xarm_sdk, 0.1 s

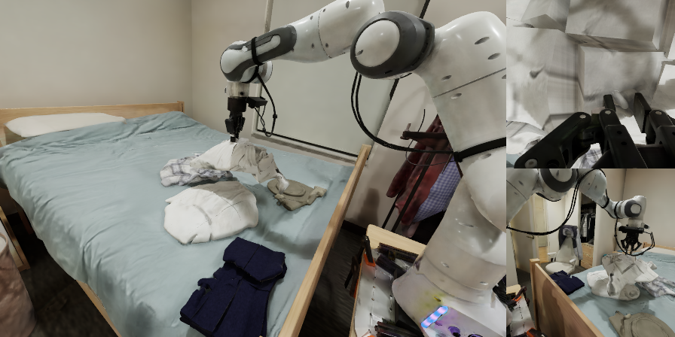R 713 -133 287, -3 2 -100, -20 98 3, 25. Camera 226 506 519, 47 -79 -41, -83 -55 12
arm.set_servo_cartesian([713.4, -133.4, 286.6, 178.4, -1.2, -168.5])
arm.set_gripper_position(244)

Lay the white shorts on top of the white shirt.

arm.set_servo_cartesian([733.5, -95.3, 269.6, 180.1, -0.3, -167.6])
arm.set_gripper_position(0)
